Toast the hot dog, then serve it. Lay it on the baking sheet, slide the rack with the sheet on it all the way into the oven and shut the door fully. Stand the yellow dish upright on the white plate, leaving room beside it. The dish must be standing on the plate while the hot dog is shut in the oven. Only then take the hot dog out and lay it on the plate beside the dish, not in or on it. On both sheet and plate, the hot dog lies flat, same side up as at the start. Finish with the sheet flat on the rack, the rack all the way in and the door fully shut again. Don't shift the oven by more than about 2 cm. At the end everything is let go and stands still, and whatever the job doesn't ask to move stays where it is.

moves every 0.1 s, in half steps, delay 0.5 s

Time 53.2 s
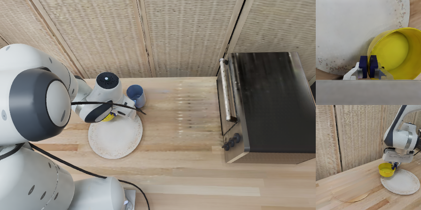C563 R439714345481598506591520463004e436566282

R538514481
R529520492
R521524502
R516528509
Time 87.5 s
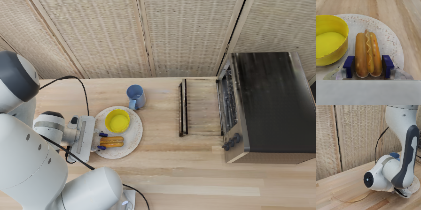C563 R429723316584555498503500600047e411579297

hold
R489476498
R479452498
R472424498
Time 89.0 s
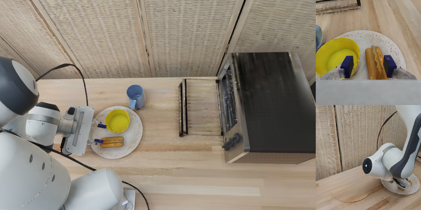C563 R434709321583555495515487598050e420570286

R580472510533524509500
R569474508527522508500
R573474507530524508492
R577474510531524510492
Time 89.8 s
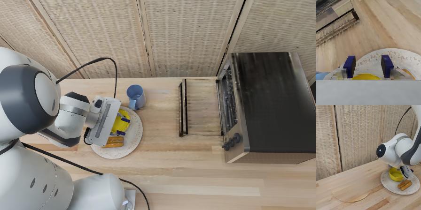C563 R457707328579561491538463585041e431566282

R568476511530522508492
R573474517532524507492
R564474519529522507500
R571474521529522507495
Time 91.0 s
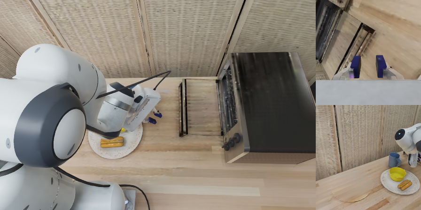C563 R491703335570571492566440544026e444565279

R527568518527524503500
R523562516518518502500
R523550516513512501500
R523540516510508500500
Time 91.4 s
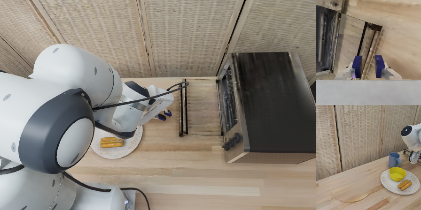C563 R500705338566575496574435519022e448567282

R522532514508506502500
R519520514507504500500
R520514511
R520510511
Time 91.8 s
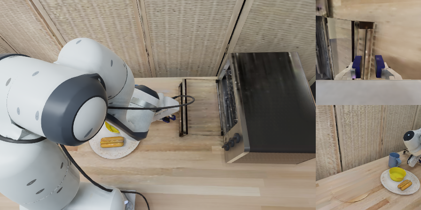C563 R503716338565576497576436503022e450572292

R521510510
R521512510
R524512510
R520508511
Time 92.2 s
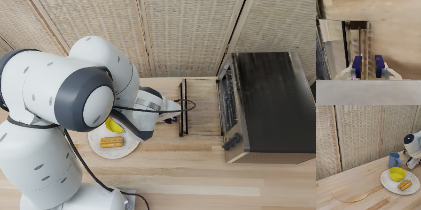C563 R505720339564577497577436499022e451575298

R517504510
R512500511
R510496510
R510496510
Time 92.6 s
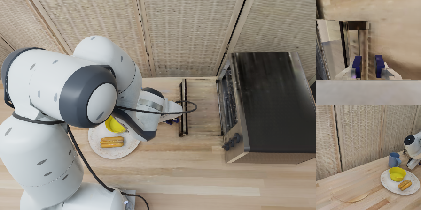C563 R506722338564577497577436499022e452577300

R508494509
R507496507
R503498505
hold
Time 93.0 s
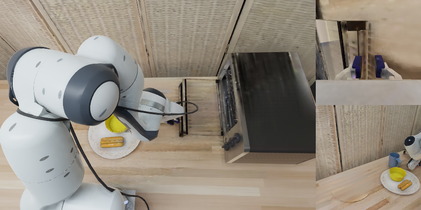C563 R507724339564577497577436499022e453578301

hold
hold
hold
hold
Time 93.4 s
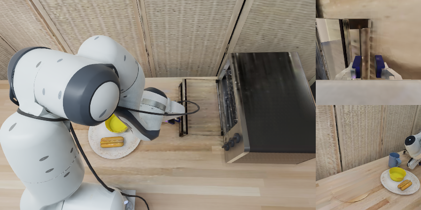C563 R508723339564577498577436498022e453578301

hold
hold
hold
hold
R507500500
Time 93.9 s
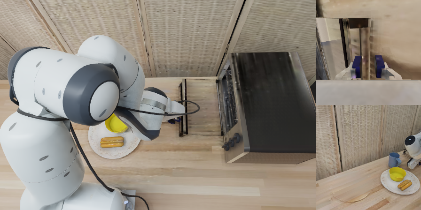C563 R508723340564577498577436498022e453578301

R512502499
R514506500
R516508499
R516512499
R516514499
R512512499
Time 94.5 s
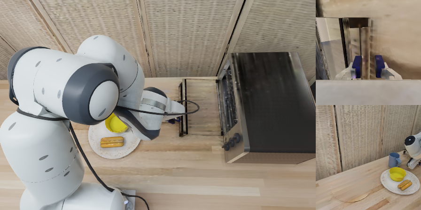C563 R509723340564576498576435498022e453578302

R509508499
R506504498
R504502499
R503500498
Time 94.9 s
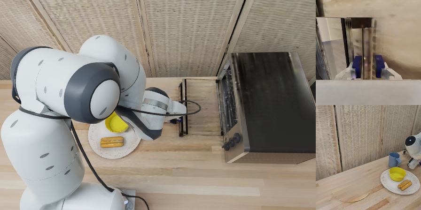C563 R511724340565576498576435498022e453579303

R503502498
R503502498
hold
hold
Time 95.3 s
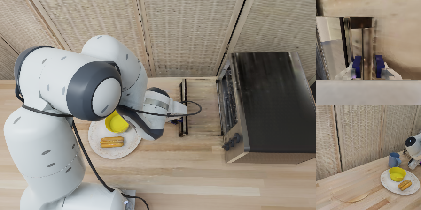C563 R511725340565576498576435498022e453580304

hold
hold
hold
hold
hold
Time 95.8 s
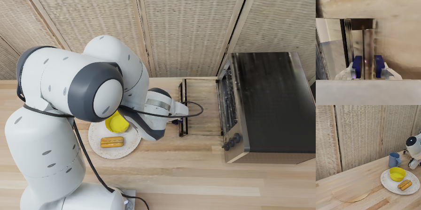C563 R512725339564577498577436498022e454580304

hold
R502492499
R503486498
R503474498498500494505
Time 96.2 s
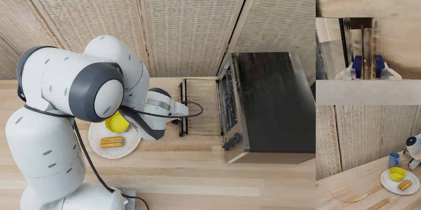C563 R512725340564577498577436498022e454580304

R506464498499500491505
R506452498498500487505
R510438498497500482500
R515422497498500477500
R518410495498502477500
R521404492500502478500
R523404491499502481500
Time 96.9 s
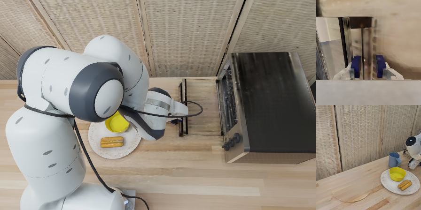C563 R512725340565576498576435498026e454580303

R525404487498504487500
R529406485498504490500
R530408484497504499500
R532410483498504508500
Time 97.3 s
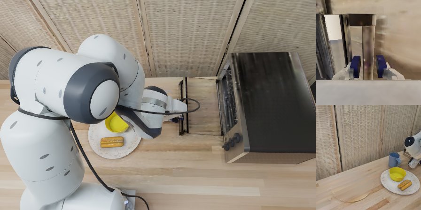C563 R513719341571570499570429499027e452577300

R533414482500504517500
R532418480500504524500
R537424479500504532500
R540430480502504535500
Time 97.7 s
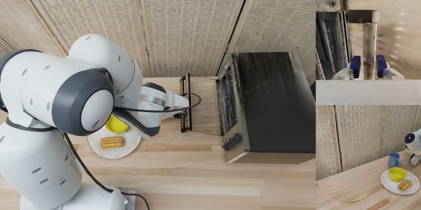C563 R517710342574567499567426499027e452573294

R542434483503502537500
R544438486503502537500
R545444488505502538500
R548448489505500538500
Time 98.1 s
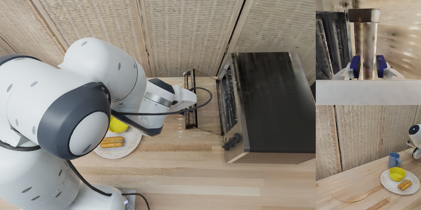C563 R522701341568573498573432500028e453569285

R549452490505500538500
R549456490503500539500
R547460494503500539500
R544462494503500539500
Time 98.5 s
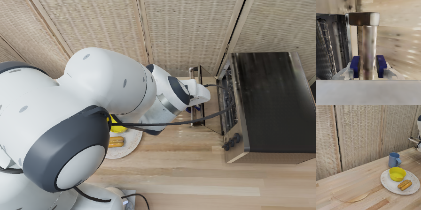C563 R528693340552585497585448498028e455566278

R541468496501500536500
R539476500501500533500
R539482504502500530500
R537488508501498529500
